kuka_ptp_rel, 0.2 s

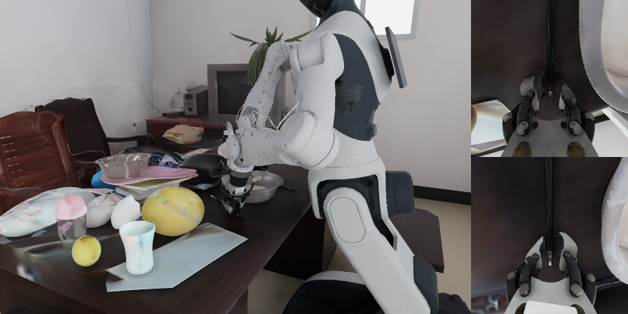R joints -161 85 116 -91 -76 -31 -20, 287 -91 12, -30 9 -95, 28 96 1, 23. L joints 101 -39 -68 -123 54 5 -62, 255 245 12, 25 -15 -96, -54 -84 -1, 22. Camera -256 1226 493, 44 -86 -26, -89 -46 0

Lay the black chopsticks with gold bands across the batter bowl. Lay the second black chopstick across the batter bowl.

R: PTP_REL {A1 0.39, A2 0.53, A3 -0.60, A4 -0.08, A5 0.39, A6 0.54, A7 -0.22}
R: GRIP(22.1)
L: PTP_REL {A1 -0.01, A2 0.05, A3 -0.07, A4 -0.10, A5 -0.09, A6 0.04, A7 -0.12}
L: GRIP(22.0)
